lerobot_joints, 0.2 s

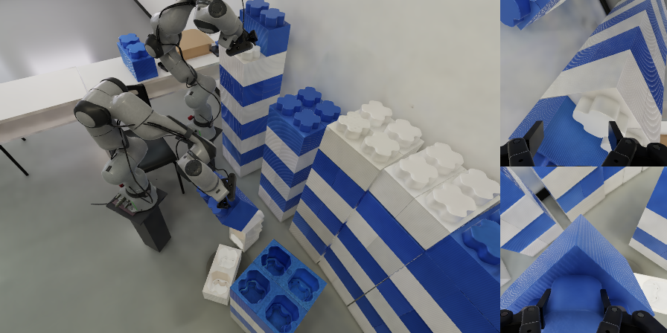R joints 9 -12 3 -152 38 154 -43, 467 -177 744, 25 32 -91, 40 -89 -20, 55. L joints 4 -48 -14 -116 37 71 65, 243 405 1204, 4 70 -71, -84 -37 -40, 74. Camera 830 -780 1866, -26 58 -77, 89 46 5
{"right_j1.pos": 9.1, "right_j2.pos": -12.0, "right_j3.pos": 3.4, "right_j4.pos": -152.3, "right_j5.pos": 38.2, "right_j6.pos": 154.3, "right_j7.pos": -42.9, "right_grip.pos": 62, "left_j1.pos": 3.7, "left_j2.pos": -47.7, "left_j3.pos": -14.0, "left_j4.pos": -115.9, "left_j5.pos": 37.2, "left_j6.pos": 71.0, "left_j7.pos": 64.9, "left_grip.pos": 84}

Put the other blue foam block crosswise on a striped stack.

{"right_j1.pos": 15.0, "right_j2.pos": -18.6, "right_j3.pos": 0.8, "right_j4.pos": -152.6, "right_j5.pos": 54.9, "right_j6.pos": 147.3, "right_j7.pos": -45.0, "right_grip.pos": 17, "left_j1.pos": 0.4, "left_j2.pos": -56.3, "left_j3.pos": -20.9, "left_j4.pos": -128.2, "left_j5.pos": 32.2, "left_j6.pos": 75.7, "left_j7.pos": 52.4, "left_grip.pos": 85}
